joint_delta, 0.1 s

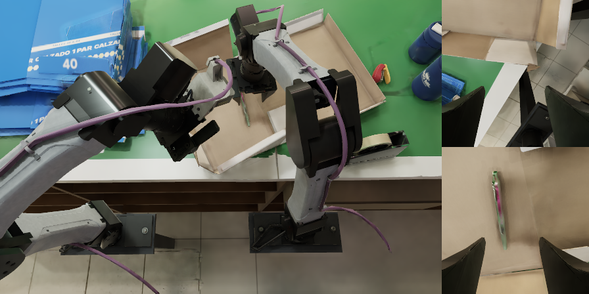R joints 17 111 82 -54 1 8, 341 -126 52, 14 1 -99, 15 -99 1, 62. L joints -47 73 78 -66 6 11, 175 25 216, 25 -43 -87, -87 -50 0, 69. Camera -50 -43 796, 32 0 -95, -1 -100 0

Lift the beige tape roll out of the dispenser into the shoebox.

R452433501457496522499 L500500500500500500501
